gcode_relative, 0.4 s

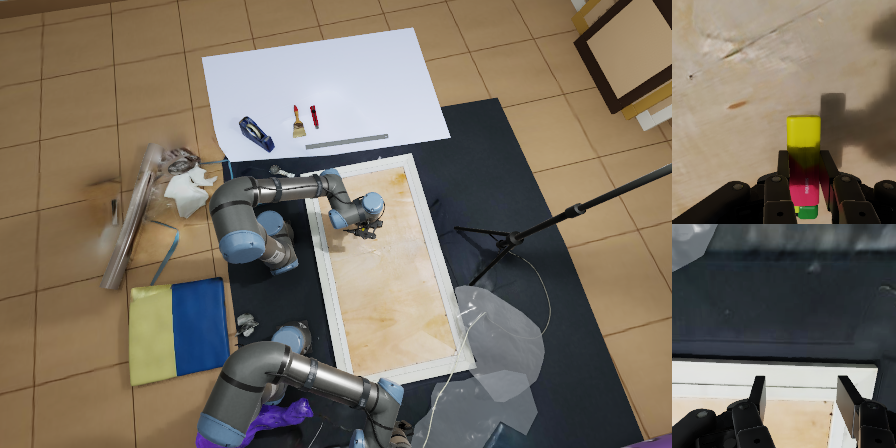R 299 -568 199, -1 9 -100, -100 -5 1, 50. L 400 168 116, 0 0 -100, -92 39 0, 22. Camera 197 -177 1435, 6 28 -96, 98 -20 0

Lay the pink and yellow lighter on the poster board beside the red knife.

T1 G91 G1 X0.0 Y0.0 Z0.0 A0.0 B0.0 C0.0 S49.9
T2 G91 G1 X-3.2 Y112.9 Z-0.6 A-0.1 B0.1 C4.0 S0.0
